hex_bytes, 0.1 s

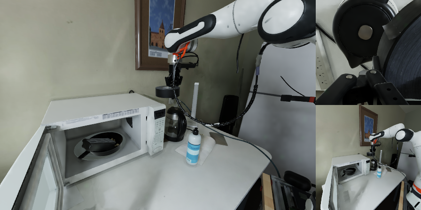R 109 140 791, 3 100 1, -79 3 -62, 43. Camera 499, 1 29 96, 100 -4 0

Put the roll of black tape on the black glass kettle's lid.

802791819800800800F73
